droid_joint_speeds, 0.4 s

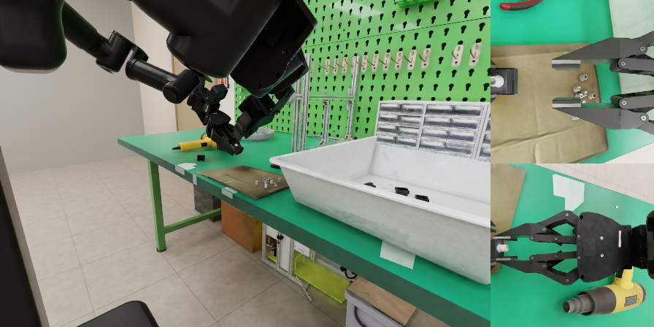R joints -35 -42 53 -98 -13 21 52, 465 -53 132, 10 74 -66, 99 2 17, 23. L joints -59 37 -92 -85 34 11 -28, 478 3 72, 15 -72 -68, -98 -1 -20, 20. Camera -11 -660 255, 60 75 -27, 78 -63 0

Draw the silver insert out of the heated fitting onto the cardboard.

[0.02, 0.05, 0.01, 0.04, 0.02, -0.04, -0.02, 0.79, 0.07, 0.00, 0.04, 0.03, 0.02, -0.13, -0.04, 1.00]
